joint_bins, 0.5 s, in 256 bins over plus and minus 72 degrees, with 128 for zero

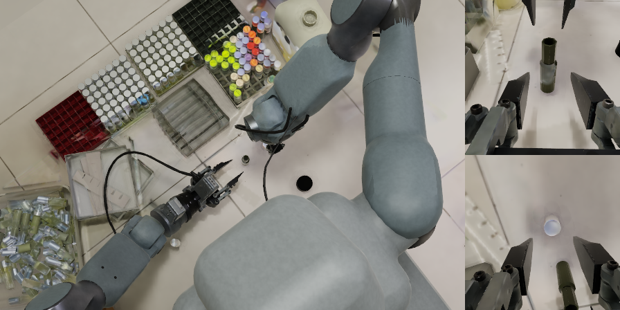R joints 10 54 -112 98 -117 34 -9, 267 -213 67, 0 0 -100, -99 17 0, 40. L joints 29 -65 77 -59 -36 -32 13, 260 -109 61, 5 -92 -40, -100 -6 0, 39. Camera 88 26 1659, 13 -9 -99, -60 -80 0

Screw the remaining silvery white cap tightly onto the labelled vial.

123 137 122 116 132 119 127 87 134 116 120 143 130 129 132 87
